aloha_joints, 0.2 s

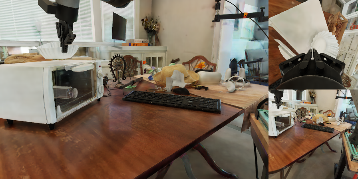R joints -178 -56 68 -125 -100 -68, 805 117 263, 39 -17 -91, 84 -34 42, 4. Camera 275 624 258, 41 -88 -23, -91 -42 0
[-3.108, -0.974, 1.184, -2.184, -1.748, -1.185, 0.05]

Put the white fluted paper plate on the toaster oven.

[-3.108, -0.965, 1.190, -2.194, -1.745, -1.189, 0.00]
